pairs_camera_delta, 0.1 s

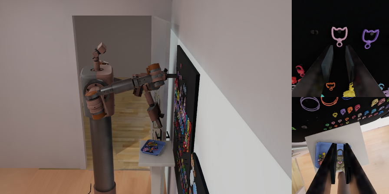R 99 203 1842, 35 90 26, -28 37 -89, 9. L 216 -157 1954, 100 1 -1, -1 33 -94, 19. Camera 2194, 0 -94 -34

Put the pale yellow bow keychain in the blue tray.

R: position x=-15 y=+61 z=+29 rotation rx=+2.7 ry=-1.6 rz=+13.3 grip=-6 | L: position x=+0 y=+0 z=+0 grip=+1
